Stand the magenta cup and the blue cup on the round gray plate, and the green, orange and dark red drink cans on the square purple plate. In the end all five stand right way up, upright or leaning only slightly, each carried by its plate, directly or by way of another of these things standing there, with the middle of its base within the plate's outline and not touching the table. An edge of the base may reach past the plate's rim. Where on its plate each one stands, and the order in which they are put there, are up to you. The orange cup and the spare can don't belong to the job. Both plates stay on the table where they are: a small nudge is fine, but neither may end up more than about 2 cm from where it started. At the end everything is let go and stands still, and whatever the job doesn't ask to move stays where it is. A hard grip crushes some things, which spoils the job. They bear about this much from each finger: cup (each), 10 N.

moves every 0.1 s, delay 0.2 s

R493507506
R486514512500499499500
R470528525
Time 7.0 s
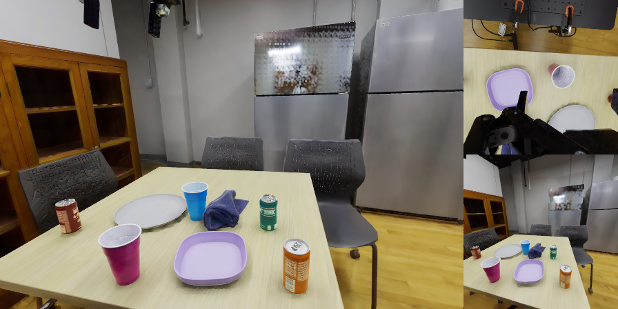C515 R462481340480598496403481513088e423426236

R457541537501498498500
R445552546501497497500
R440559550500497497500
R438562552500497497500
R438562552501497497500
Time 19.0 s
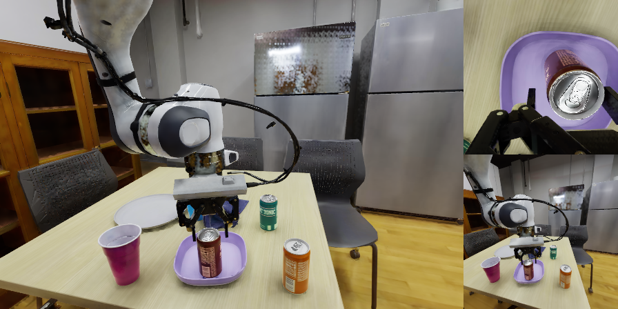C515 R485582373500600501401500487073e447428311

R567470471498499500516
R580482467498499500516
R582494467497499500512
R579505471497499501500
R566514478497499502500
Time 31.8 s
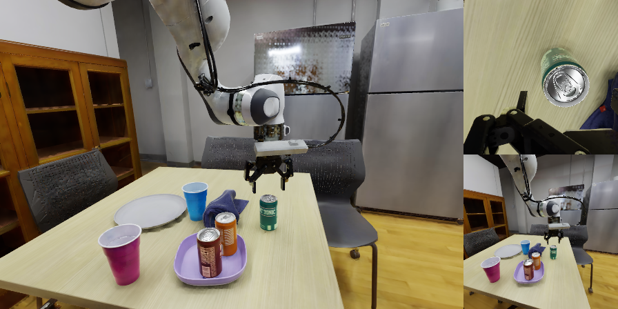C515 R526578418501600501401501486088e463455333

R499502499
hold
hold
hold
hold
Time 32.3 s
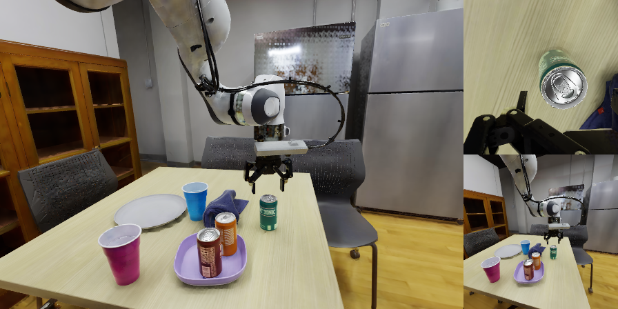C515 R525578418499600500401499486088e463456334

hold
R501509500
R502518501
R502526501
R503531502
R504528503
R505524505
R505515506503501498500
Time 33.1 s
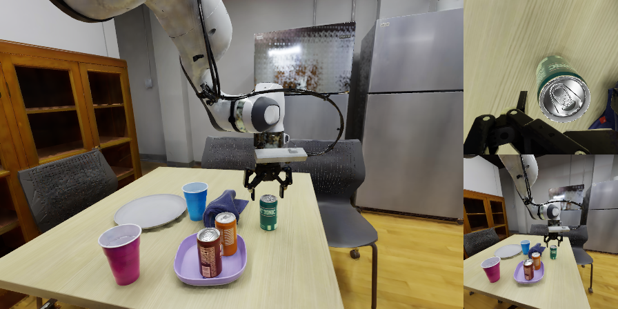C515 R525586416498600497401498486088e464459335

R505507506503501498500
R504502506503501498500
R504500505503501498500
R503500505503501499460
R503500504503501499460
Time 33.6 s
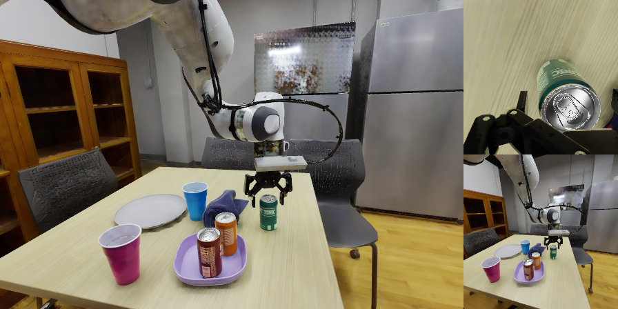C515 R525589417499600497401499486088e464462337

R502499503502501499460
R501498501502501499460
R500496500501501500460
R499494499500501500460
R498482498500501500460
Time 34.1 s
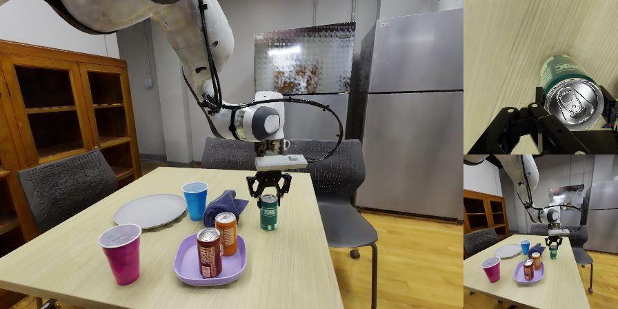C515 R526589418500600499401500486058e464462337

R497470496500501500460
R494445495500495500490
R490421492500489501490
R479406483499479501490
R469400474498472501490
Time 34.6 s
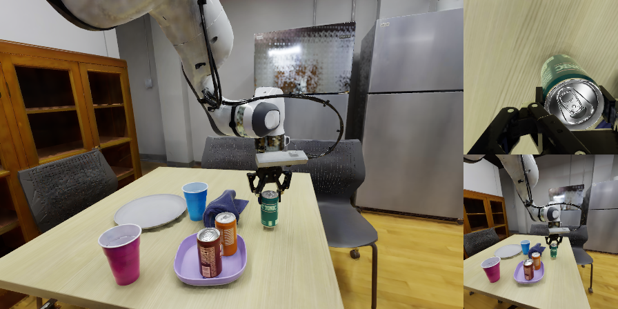C515 R527581420501600501401501484058e463457334

R447419460497467501490
R429440448497465501490
R413466437496464501490
R404482431497463500490
R404491431498465499490
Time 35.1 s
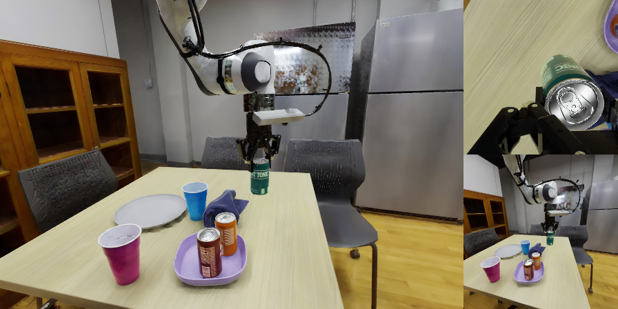C515 R513555414499600501414500449058e455439322

R407493432500467498490
R421496438500473498490
R435499445501477497490
R455500457501483497490
R470501467502488497490
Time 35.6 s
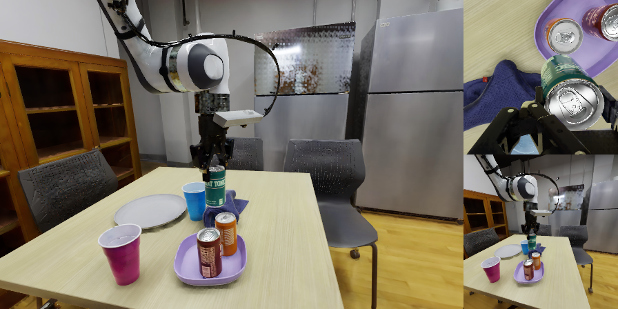C515 R481557396498600499438497422058e444426308

R485497478501492498490
R494494485501495498490
R499492490501496498490
R500491493502497498490
R500491493501497498490
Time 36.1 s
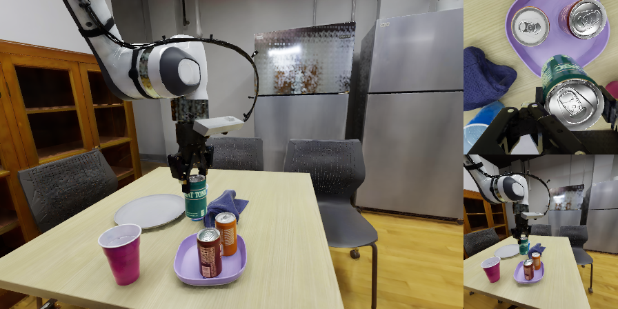C515 R474559390498600499444498417058e440423303

R500491493501497498490
R500492493501498498490
R500493495
R500496496
hold
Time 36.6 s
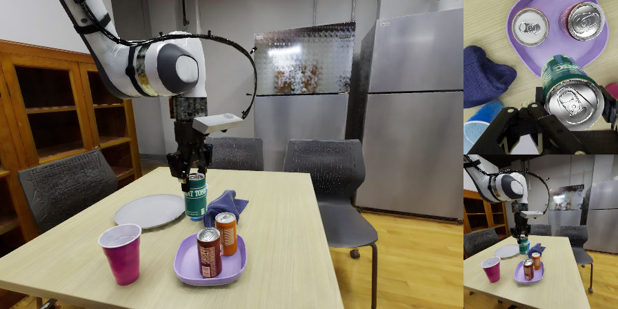C515 R474557389500600500446500416058e439422301

hold
R501503502
R501503502
R501502503
R501502502
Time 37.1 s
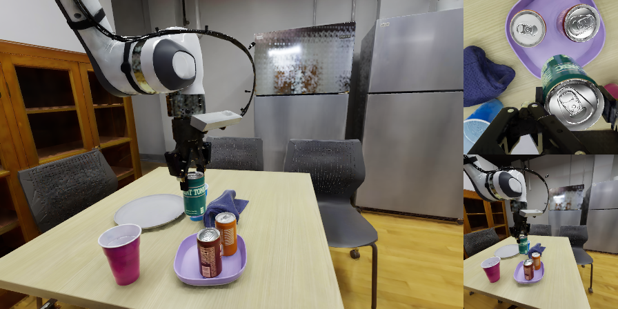C515 R473557388500600500447500415058e439421299

R501502502
R501502502
R501502502
R501502502
R501502503
R501501503
R501501503
R501500502
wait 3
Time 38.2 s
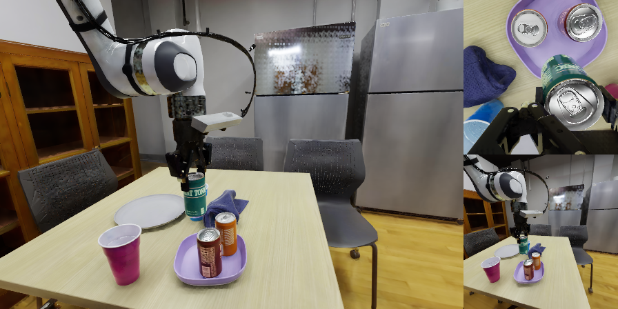C515 R474557388500600500447500415058e439422300

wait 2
R500512500
R500524500
R500543502
R501559502
R500566502
R500567501
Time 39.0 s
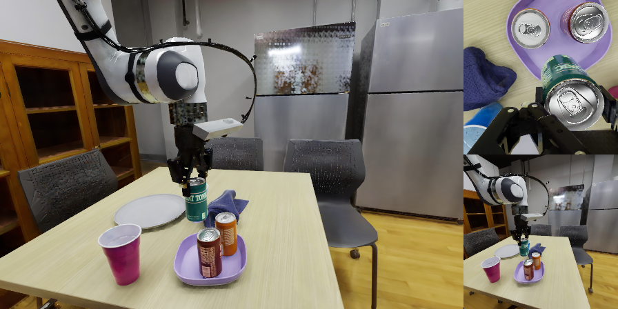C515 R474565389500600500447500415058e441424305

R500553501
R500539502
R500525503
R500516503
R499508502
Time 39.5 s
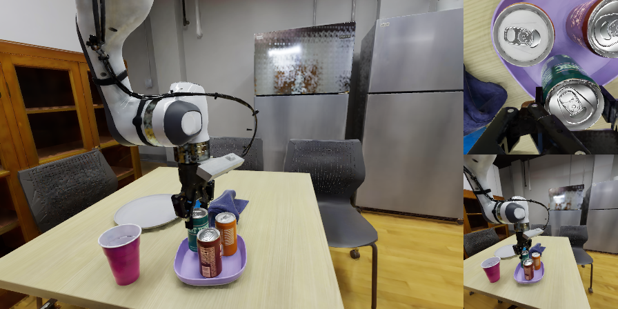C515 R474585388499600499447499415058e447432317

R499504501
hold
hold
R499499501500501499514
R499499500500501499514
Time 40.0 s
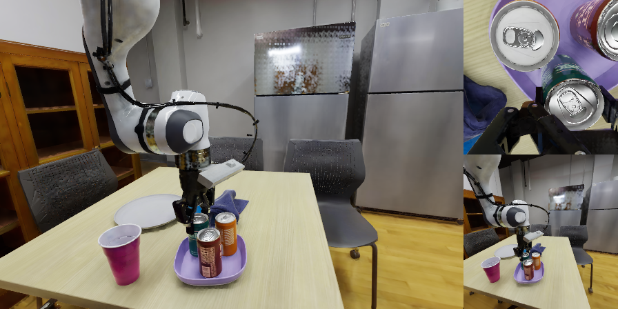C515 R474587389500600500447499415058e448434320

R499499500500501499514
R499499499500500500508
R499488498
R499477497
R497461504498498497500
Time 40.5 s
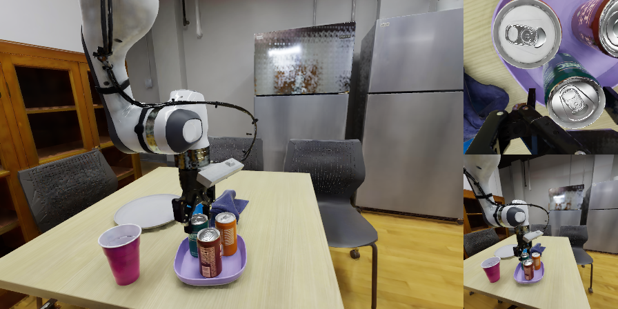C515 R474587389500600500447500415073e447433319

R493448508495497494500
R484445523489492484500
R477446537484487475500
R472462550482484467516
R471478559481483462516
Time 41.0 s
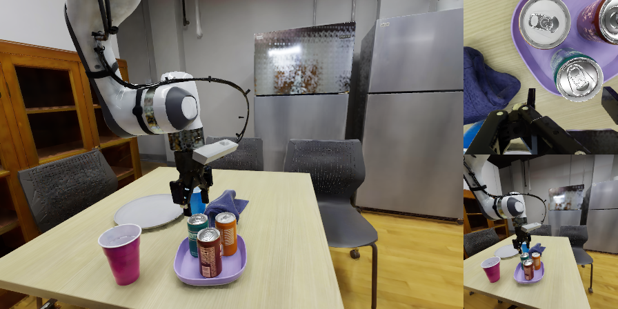C515 R472572396514599495454502411073e440431318

R475495563482482458512
R480508567484482456500
R484519568486483457500
R485524568488484457500
R488527562491487462500
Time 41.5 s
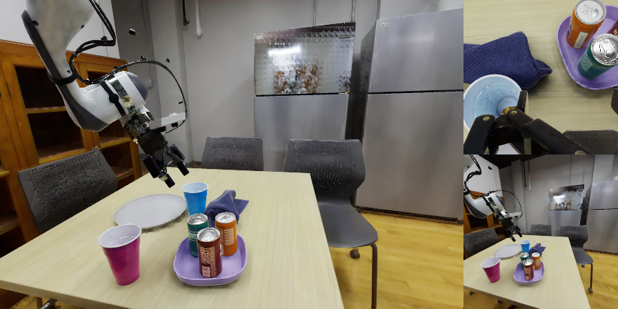C515 R459564417563577489480502402088e423440329

R489527556494490467500
R493523544496493475500
R497518533497496482500
R502510520498499489500
R505504510498502494500
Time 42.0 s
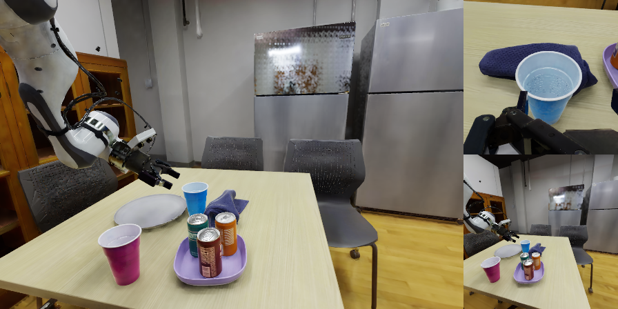C515 R452573436588547498497501400088e407462345

R506500502498503496500
R506499498498503498500
R504500495497503498500
R504502494497502499500
R503503494497502499500
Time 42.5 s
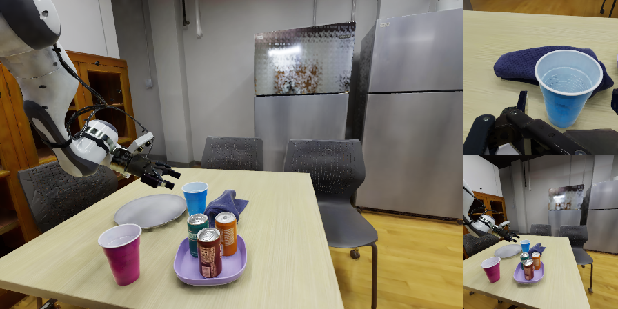C515 R452573440590543499498503400088e405470347

R501504496497501500500
R500503497
R499502499
hold
hold
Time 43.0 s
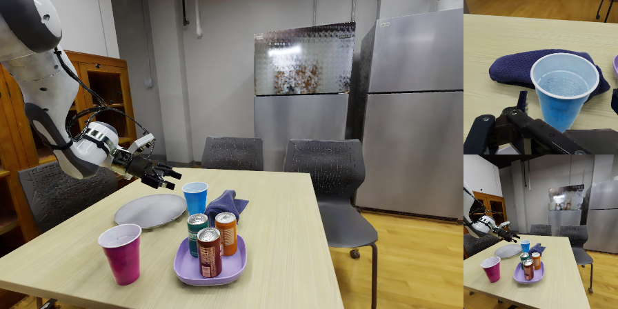C515 R453574439591541497497500400088e405471348

R499501498
R499501498
R500500498
hold
hold
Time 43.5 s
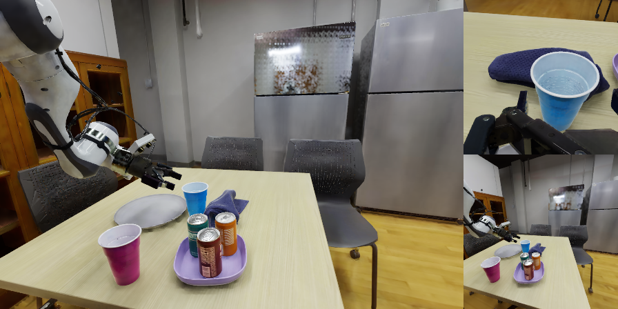C515 R453574439591542497496500400088e405472348

hold
R500510499
R501521500
R502540500
R504557502
R511558504
R517554506
R526538506503499500500
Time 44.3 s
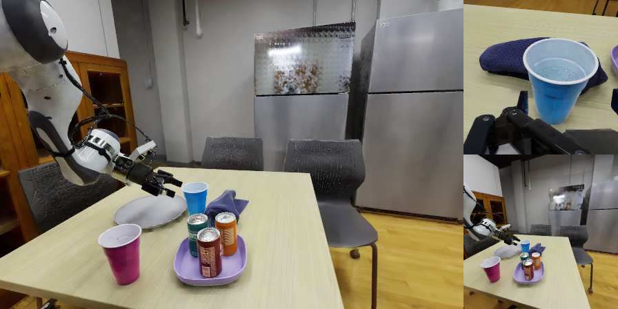C515 R454584436591542495496497400088e406476350

R532523507504499500500
R533511508504498500500
R532504509505498500500
R527502509504497499500
R523502507504496499500
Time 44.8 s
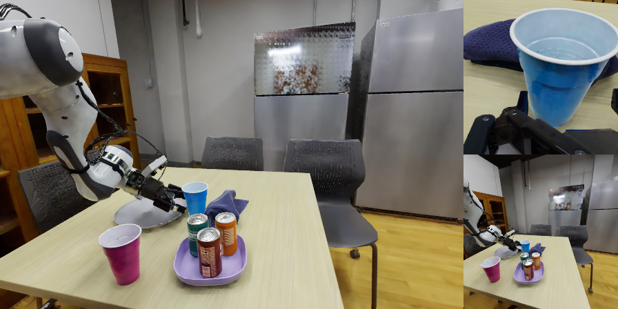C515 R464594435590542492493497400088e409484352

R515502506503496499500
R508502505503496499500
R504502504502496499500
R502502505502496499500
R502502505502496499492
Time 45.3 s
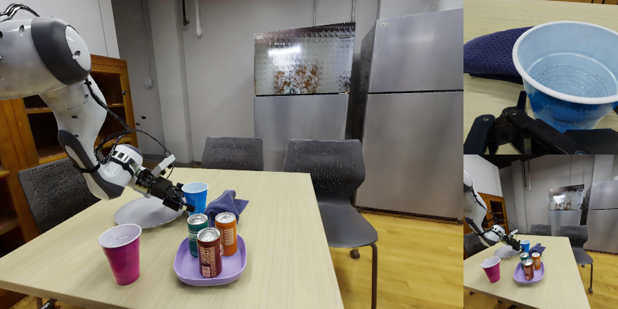C515 R469594436590543492492498400088e412484353

R502502505502496499492
R503501503502496498495
R503501501502498498500
hold
hold
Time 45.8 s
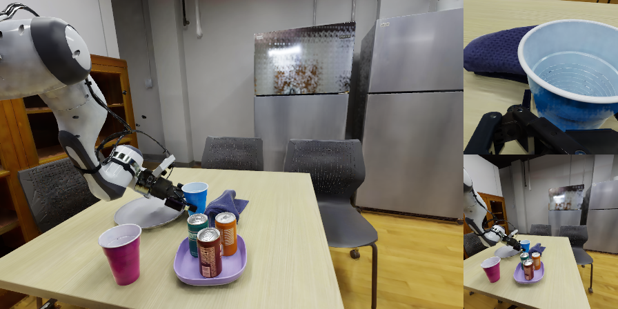C515 R470595437590542496496499400080e412484353

hold
hold
hold
hold
R500493498
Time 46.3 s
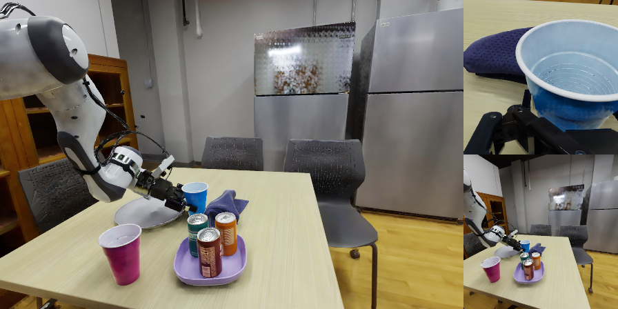C515 R470594437591541496496500400080e411483352

R499486496
R498477496
R497468495
R490455495
R485445495
R469449495
R455455494
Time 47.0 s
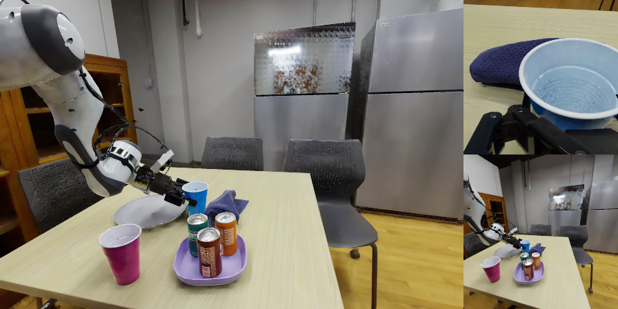C515 R468586438591542498496502400080e410478351

R437471493496501501500
R423485493496502501500
R427497493496502501500
R435505497496503501500
R456510499496503501500
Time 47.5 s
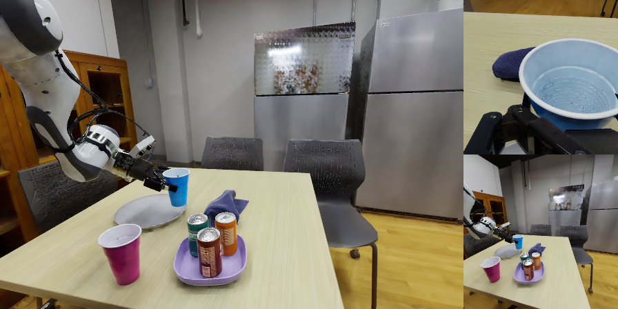C515 R447576439591541500499503400080e403473348

R472514500496504501500
R488512500496504501500
R496508499496505501500
R498503498496504501500
R498501498497504501500
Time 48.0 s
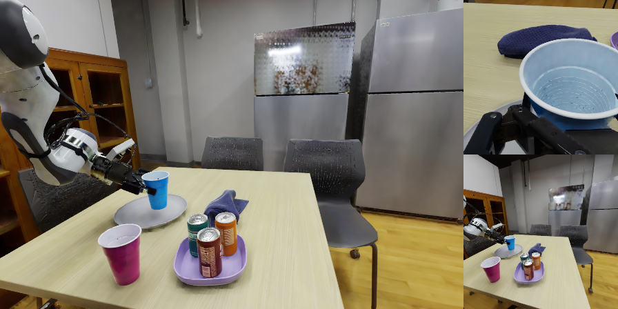C515 R436579439591541501500503400080e398476347

R498500497496504501500
R498500497496504501500
R498501498497503501500
R498502499498502501500
R499502499
